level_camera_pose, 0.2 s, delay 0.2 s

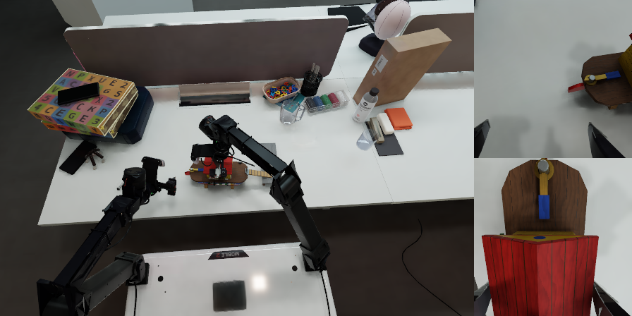R -81 861 470, -18 98 0, 4 1 100, 87. L -281 840 410, 18 65 73, 97 1 -24, 87. Camera 981, -1 87 50, 100 1 0
R480715368482598500504501600087 L430710353518565573597501476087

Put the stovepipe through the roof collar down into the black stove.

R480714367482598501504500600088 L430710353518566573597501476086
